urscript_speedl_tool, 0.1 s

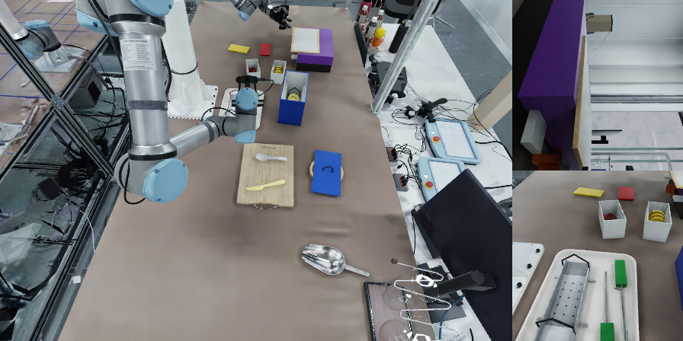R -33 818 928, -2 71 70, 100 1 2, 45. L 220 857 1736, 54 0 -84, 0 -100 0, 37. Camera 994, 1 82 57, 100 -1 0

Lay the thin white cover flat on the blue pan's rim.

speedl(in_tool([0.000, 0.000, 0.000, 0.00, 0.00, 0.00]), a=5) # right
rq_move(124) # right
speedl(in_tool([-0.001, -0.059, -0.001, 0.00, 0.00, 0.00]), a=5) # left
rq_move(149) # left
